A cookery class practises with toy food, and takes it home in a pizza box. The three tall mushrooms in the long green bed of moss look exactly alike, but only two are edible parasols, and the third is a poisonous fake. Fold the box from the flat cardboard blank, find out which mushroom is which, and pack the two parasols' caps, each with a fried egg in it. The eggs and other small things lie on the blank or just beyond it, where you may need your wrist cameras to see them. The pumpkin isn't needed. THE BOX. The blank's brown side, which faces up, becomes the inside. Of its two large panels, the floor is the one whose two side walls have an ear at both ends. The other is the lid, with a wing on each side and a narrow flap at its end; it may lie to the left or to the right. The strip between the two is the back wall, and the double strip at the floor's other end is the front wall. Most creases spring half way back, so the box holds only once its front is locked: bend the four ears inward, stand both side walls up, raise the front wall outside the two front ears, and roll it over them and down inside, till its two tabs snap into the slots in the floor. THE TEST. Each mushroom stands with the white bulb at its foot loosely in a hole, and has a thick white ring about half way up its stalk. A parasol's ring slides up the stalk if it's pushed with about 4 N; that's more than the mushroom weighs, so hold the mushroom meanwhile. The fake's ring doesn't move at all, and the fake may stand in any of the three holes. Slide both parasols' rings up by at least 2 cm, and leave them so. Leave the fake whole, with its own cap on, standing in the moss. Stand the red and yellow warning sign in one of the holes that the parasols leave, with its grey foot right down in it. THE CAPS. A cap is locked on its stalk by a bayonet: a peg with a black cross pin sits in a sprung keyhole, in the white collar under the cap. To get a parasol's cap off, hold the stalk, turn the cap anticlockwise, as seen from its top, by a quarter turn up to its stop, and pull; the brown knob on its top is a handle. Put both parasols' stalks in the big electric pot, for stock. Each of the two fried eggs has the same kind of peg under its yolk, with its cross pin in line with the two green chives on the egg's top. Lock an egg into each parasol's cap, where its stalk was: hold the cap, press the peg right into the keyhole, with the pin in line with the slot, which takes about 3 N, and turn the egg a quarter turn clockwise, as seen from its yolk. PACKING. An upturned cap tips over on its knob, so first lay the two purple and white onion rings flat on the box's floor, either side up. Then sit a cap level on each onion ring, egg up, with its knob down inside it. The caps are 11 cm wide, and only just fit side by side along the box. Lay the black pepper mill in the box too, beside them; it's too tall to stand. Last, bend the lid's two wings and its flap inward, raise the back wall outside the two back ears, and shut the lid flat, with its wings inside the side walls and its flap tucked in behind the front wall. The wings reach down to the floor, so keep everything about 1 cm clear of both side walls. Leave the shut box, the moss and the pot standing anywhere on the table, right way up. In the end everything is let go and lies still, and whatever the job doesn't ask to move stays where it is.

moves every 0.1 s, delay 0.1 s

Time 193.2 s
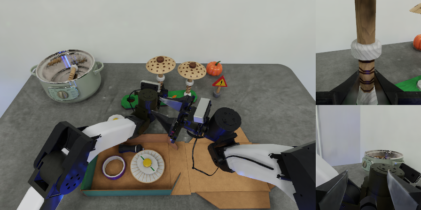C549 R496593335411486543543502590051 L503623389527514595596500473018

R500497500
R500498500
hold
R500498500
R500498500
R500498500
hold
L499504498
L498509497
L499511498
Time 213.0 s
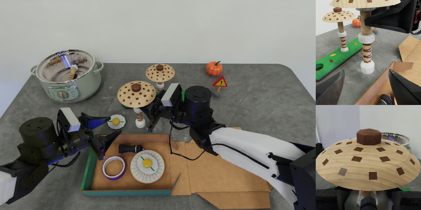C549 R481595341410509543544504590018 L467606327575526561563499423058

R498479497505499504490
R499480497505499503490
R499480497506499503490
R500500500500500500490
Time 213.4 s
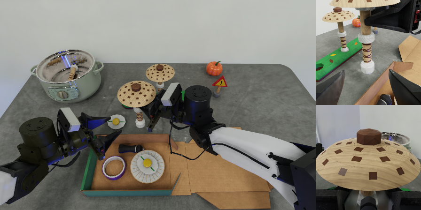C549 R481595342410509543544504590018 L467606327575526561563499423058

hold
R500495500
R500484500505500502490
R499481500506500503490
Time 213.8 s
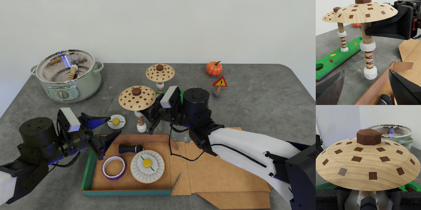C549 R481599341411513543544507590018 L467606327575526561563499423058

R499484500505500503490
R500485500504500502490
R499486499504500502490
R499487499504500502490
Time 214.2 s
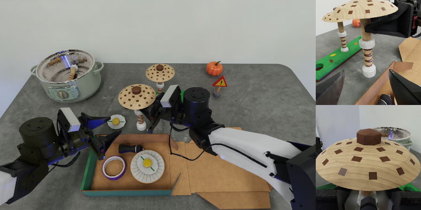C549 R481598342411512543544506590018 L467606327575526561563499423058

R499486499504500502490
R499486499504499502490
R499486499504499502490
R499486499504499502490
R499487498503499502490
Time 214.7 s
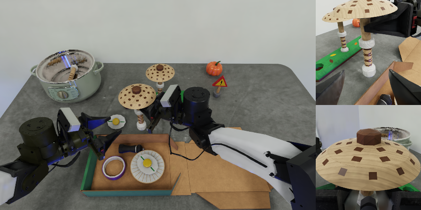C549 R481598342411512544544505589018 L467606327575526561563499423058

R499487498503499502490
R499488498503499502490 L508512505500500500492
R499487498503499502490 L517524511500500500492
R499487498504499503490 L531524523500500500495
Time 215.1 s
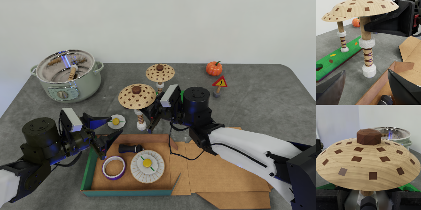C549 R481598342411512543544506589018 L470611329575527560563499422052

R499487498504499503490 L540516532
R499486498504499502490 L534507528502500499493
R499487499503499502490 L523507519501499499493
R499487499503499502490 L515505513500499500488
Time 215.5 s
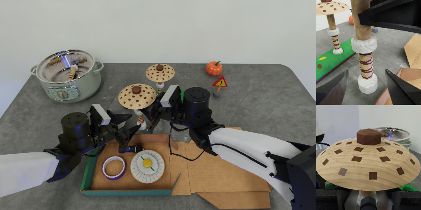C549 R482598342411512544544505589018 L483616339575526561563499422045

R499487498503499502490 L513504511500500500491
R499488498503499502490 L508503506500500500460
R499488498503499502490 L503504501499500500463
R499487498503499502490 L501502499499500500477
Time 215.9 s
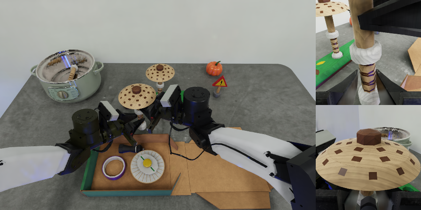C549 R482598342411512544544505589018 L486617342575526560563499422020

R499487498503499502490 L501502500500500500481
R499488498503499502490 L501502500500500501481
R499487498503499502490 L500502500500500501481
R499487498503499502490
R499487498503499502490 L500502499
R499487498503499502490 L500502499
R499487498503499502490 L500502499
R499489498503499502490 L500503500
R498490498503499502490 L500504500
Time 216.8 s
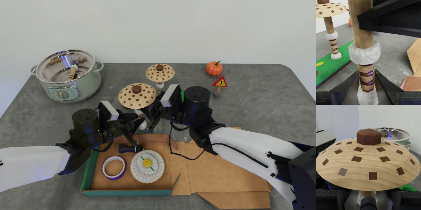C549 R482597342411512544544505589018 L486616342575525561563499422020

R498492498502499502490 L500504499
R498492498502499502490 L500505499
R498492498502499502490 L500505499
R498492498502499502490 L500505499
R498492498502499502490 L500505499
R498493498 L500505499
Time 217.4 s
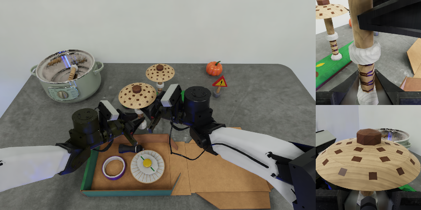C549 R482597342411511544544504589018 L486616342576525561563499422019

R498493498 L500505499
R498493499 L500505499
R498493499 L500505499
R498494499 L500505499
R498494498 L500505499
R498494498 L500504499
R498494499 L500503499
R498493499 L499503499
R498493498 L499502500
R498493498 L499502500
R498493498 L499503499
R498493499 L499502499
R498493498 L499502500
R498493498 L499502500
R498493499 L499502499
R498494499 L499502499
R498494498 L499502500
R501497497501499502526 L499502500
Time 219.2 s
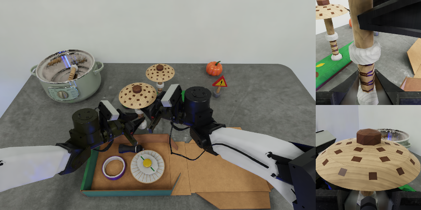C549 R482597342411511544545504589018 L486616342575525561563499422019

R505501496501499502526 L499503499
R516508491502499501529 L499501500
R528515491503501501512 L501498498
R533517490505502505507 L501494500
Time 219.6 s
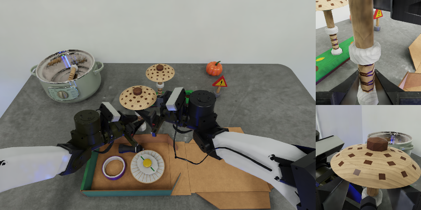C549 R487596338409506542542503591050 L486620341574530560564498423019

R532521489506502508500 L501488501503501497490
R531522489506501509500 L501485502505501497490
R530522490505501509500 L502483503505501496490
R527519491504501508500 L502482503505501496490
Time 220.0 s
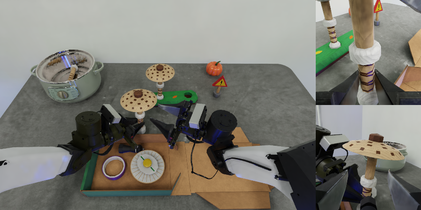C549 R496600333409491542542499591052 L486622341573532560564497423019

R524519492502502508500 L502482503505501496490
R515516497499502504500 L502482503505501496490
R507513501497502501500 L502482503505501496490
R503511504496502499500 L502482503505501496490
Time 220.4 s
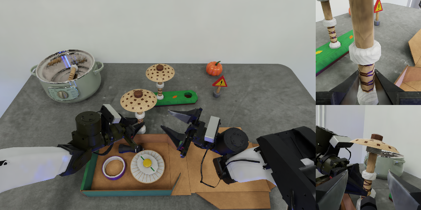C549 R503601329410479539541494591052 L486622341573531560564497423019

R503514505494502498500 L502484503505501497490
R503516506493503498500 L501488502504501498490
R503516506493503498500 L500494501
R503515506494503499500 L500496501
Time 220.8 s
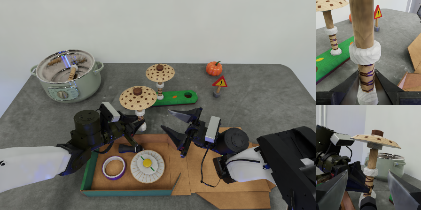C549 R503601329410479538540494591052 L486619342574528561564499423019

R503515506494503499500 L500496501
R503515506494503498500 L500496501
R503514506494503498500 L500496501
R503515506494503498500 L500496501
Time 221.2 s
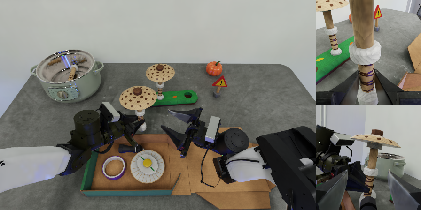C549 R503601329410479538540495591052 L486618342574528561563499423019

R503514506494503498500 L500497501
R503514506494503498500 L500498500
R503515506494503498500
R503515505495503498500
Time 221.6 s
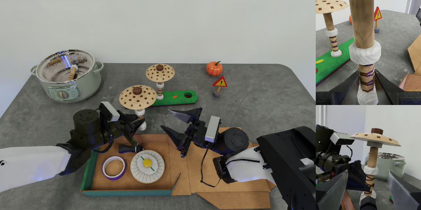C549 R503601329410479539540495591052 L486618342575527561563499423019

R503515506495503498500
R503515506494503498500
R503515506494503498500
R503515505494503498500
R503515505494503498500
R503515506494503498500
R503515506494503498500
R503515506494503498500
R504519505493503498500
R505526504490503496500
R505528503489503495500
R504524504490503496500
R503517505493503497500
R503515505495503498500
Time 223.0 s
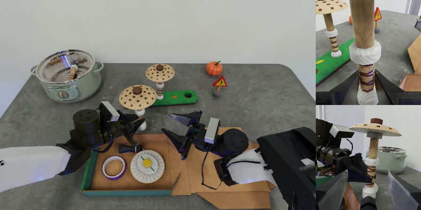C549 R503605329410483540540499591052 L486618342575527561563499423019

R503515505495503498500
R503515505495503498500
R503515505494503498500
R503516505494503498500
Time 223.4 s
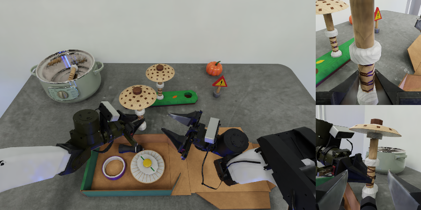C549 R503605329410483540540499591052 L486618342575527561563499423019

R503516505494503498500
R503516505494503498500
R503516505494503498500
R503516505494503498500
R503511504496503498500
R502506503498502499500
R501503501
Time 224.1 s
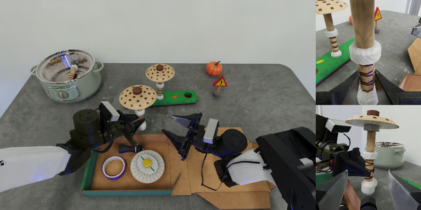C549 R504608330410486542542502591052 L486618342575527561563499423019

R501502501
R501502501
R501502501
R501502501
R501502501
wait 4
R484498509
R468496517
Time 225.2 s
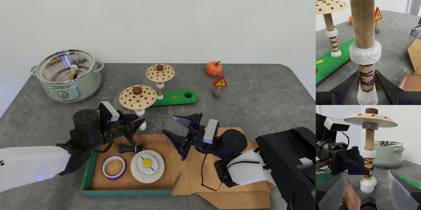C549 R503608331411486543543502590052 L486618342575527561563499423019

R455497522
R453498524
R464499519
R477501512
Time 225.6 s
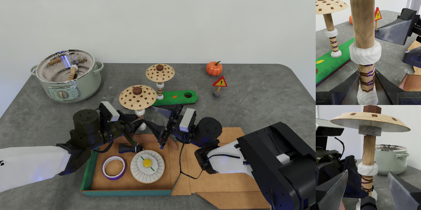C549 R487606338411485542542502591052 L486618342575527561563499423019

R485501509499500499493
R485500507499500499493
R490501503499500500475
R495502501499500500478
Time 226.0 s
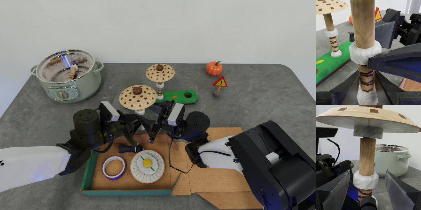C549 R481605342411486543543502590042 L486618342575527561563499423019

R499501500499500500488
R500501501500500500493
R500501501499500500493
R500501501499500500493
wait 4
R500492501
R501482501
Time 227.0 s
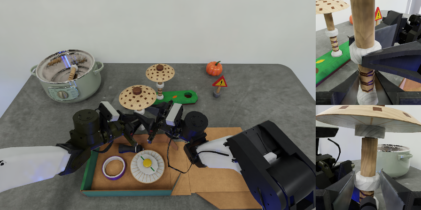C549 R481606342410487542543502590033 L486618342575527561564499423019

R501475501
R501470500 L500502500
R501467500 L500507499
R501462500503500503490 L499510498497500502490
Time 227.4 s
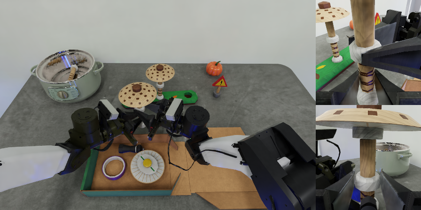C549 R481601342410491543543505590033 L486615342576523561563500422019

R501459500504500503490 L499511498497500502490
R501459500504500503490 L498511498497499502490
R502461500504500503490 L499512498497500502490
R502464499504501503490 L499512498496500502490
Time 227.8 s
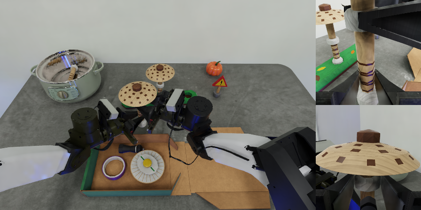C549 R481592342410491543542504590032 L486614343576522561563500422019

R502472499503501503490 L498513498496500502490
R501475499504501504490 L497516498496499503490
R500485499505500504514 L497518498495498504490
R500494499505500504500 L496518498495498504490
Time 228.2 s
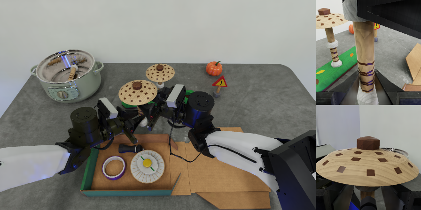C549 R481590342410492543543505590035 L487613342576521561562500422019

R499503499505500504508 L497517498495499504490
R499512498504500502500 L498512498497500502490
R498514498503500502507 L499507500
R498514498502499501507 L499502500
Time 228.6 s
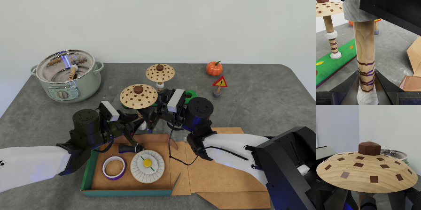C549 R482595343411488544544504590047 L486618342575526560563499422019

R514509490
R530504482
R535498480503499501500
R531496482504499502500
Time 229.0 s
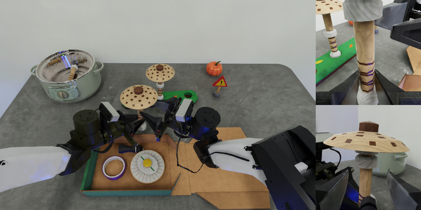C549 R489600340411489545545504589051 L486618342575526560563498422019

R516494487503498501500
R505494493502498501500
R498494496
R498496497
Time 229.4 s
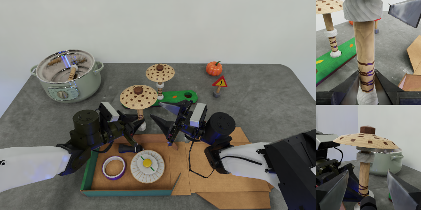C549 R495599337411487545545503589051 L486618342575526560563499422019

R498497497
R498497497
R498497497
R498497497
R498497497
R498498497
R499498498
R500498499
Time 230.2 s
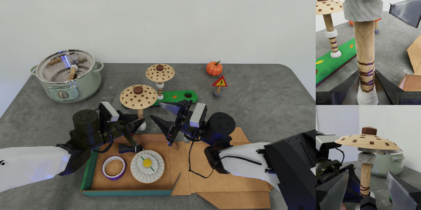C549 R495599336411487544544503590051 L486617342575526560563499422019

R500498499
hold
R512500493
R524501488499500500500
R525496487492503499500 L498499502506500508490
R518490487485505498500 L496497503511501515490
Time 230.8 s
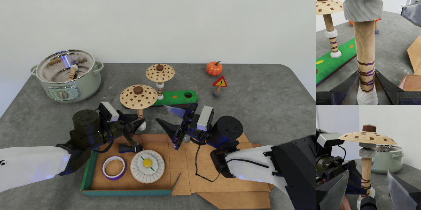C549 R502599332411489545545506589051 L486617342575526561563501422019

R511489489479507497500 L494496504517502522490
R509493494475508496500 L493496504520503526490
R507495495473509496500 L493497504521503528490
R506495493473509495500 L493497505521503528490
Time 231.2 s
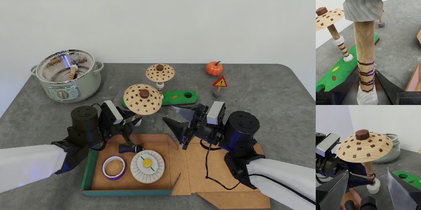C549 R505593328415506553552527581051 L483615343568532566555537425019

R507495492473509495500 L493497505521503528490
R508495491473509495500 L492496505521503528490
R508494491472509495500 L493496504518502524490
R508493490471509495500 L495497504514502520490
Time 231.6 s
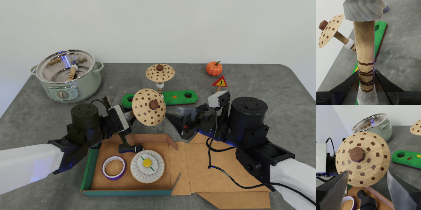C549 R507588326422528557562547562051 L480613345560535572535570438019

R508492488470510495500 L497499502508501512490
R509492486470510495500 L499500501503500505490
R509494487474509496505
R508496489477508496505
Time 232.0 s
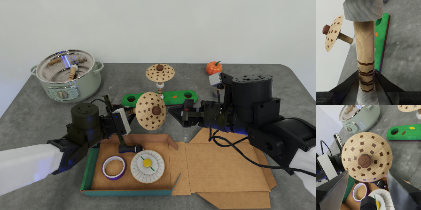C549 R510583322431551551571561535053 L479612346557535574527577443019

R505501493486505497500
R503501496494502498500
R501501499
R500498501
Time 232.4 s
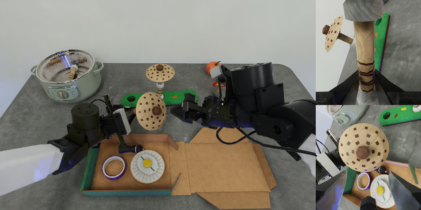C549 R511584320434559546573564524055 L479612346557535574527577443019

R500498501
R501498501
R501498501
R501498501
R501498501
R501498501
R501498501
R501498501
R501498501
R490503508501500499500
R479509515500500497500
R473513518498500497494
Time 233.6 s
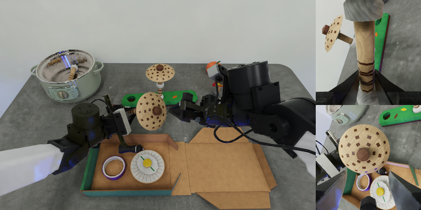C549 R508584322434560546574563524055 L479612346557536574527577443019

R475513518498501497494
R481510514500501498492
R487508510500501499495
R490506508500501500494
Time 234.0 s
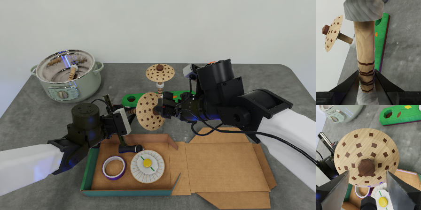C549 R500590328437563545577560523047 L479612346557536574527577443019

R491506508
R494504505501500501460
R497501503501500501460
R499499501501500501472
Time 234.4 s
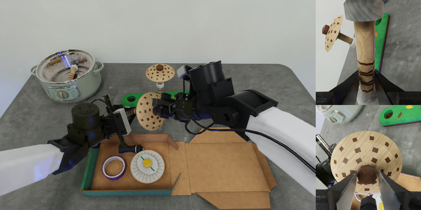C549 R497592330437563545577560522026 L479612346556536574527577442019

R499499501501500500474
R499499501500500500474
R499499501500500500474
hold
